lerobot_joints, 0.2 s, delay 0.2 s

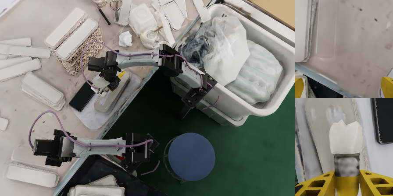R joints 39 128 110 -61 -15 -53, 342 103 92, -2 31 -95, 100 6 0, 26. L joints 43 82 72 -49 4 7, 267 466 204, 42 30 -86, 58 -82 0, 90. Camera -66 243 1260, 19 -19 -96, -72 -70 0
{"right_j1.pos": 39.4, "right_j2.pos": 127.8, "right_j3.pos": 110.0, "right_j4.pos": -61.4, "right_j5.pos": -14.8, "right_j6.pos": -52.6, "right_grip.pos": 27, "left_j1.pos": 43.2, "left_j2.pos": 82.2, "left_j3.pos": 71.7, "left_j4.pos": -49.0, "left_j5.pos": 3.9, "left_j6.pos": 7.0, "left_grip.pos": 95}

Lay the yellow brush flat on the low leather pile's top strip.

{"right_j1.pos": 41.3, "right_j2.pos": 131.6, "right_j3.pos": 107.6, "right_j4.pos": -56.7, "right_j5.pos": -16.7, "right_j6.pos": -57.4, "right_grip.pos": 20, "left_j1.pos": 43.2, "left_j2.pos": 82.2, "left_j3.pos": 71.7, "left_j4.pos": -49.0, "left_j5.pos": 3.9, "left_j6.pos": 7.0, "left_grip.pos": 95}
